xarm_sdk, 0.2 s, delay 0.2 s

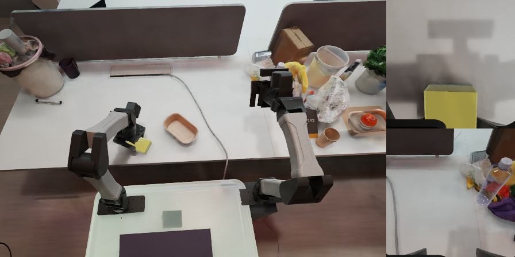R 340 -312 251, 78 -2 -63, -2 -100 0, 74. L 283 246 29, 7 23 -97, 91 -41 -3, 74. Camera -162 2 957, 48 -3 -88, -7 -100 0
right.set_servo_cartesian([340.4, -312.2, 251.2, -179.8, -51.1, -1.5])
right.set_gripper_position(850)
left.set_servo_cartesian([283.5, 246.1, 28.7, -178.3, -14.0, 65.3])
left.set_gripper_position(846)

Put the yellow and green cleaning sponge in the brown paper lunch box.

right.set_servo_cartesian([340.3, -312.2, 251.1, -179.8, -51.0, -1.5])
left.set_servo_cartesian([283.6, 245.3, 31.1, -178.5, -14.0, 65.0])
left.set_gripper_position(558)
